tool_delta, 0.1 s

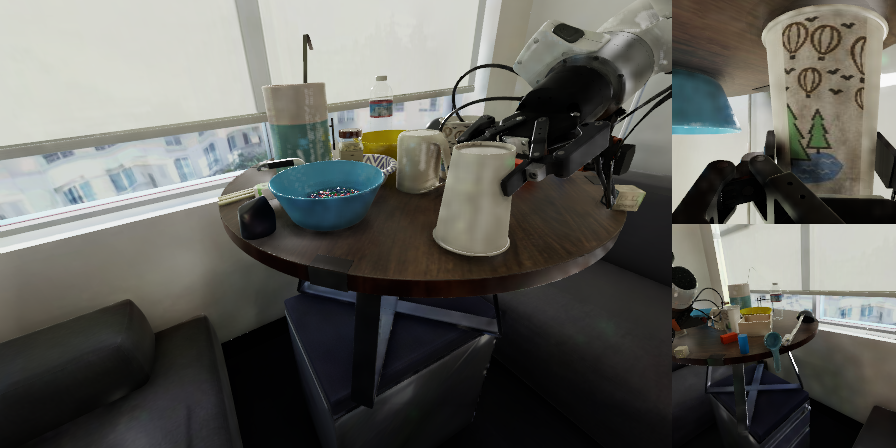R 156 112 299, -79 46 -39, 43 -3 -90, 69. Camera 196, -3 47 88, 100 7 0

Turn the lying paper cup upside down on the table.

R503496502501499497460
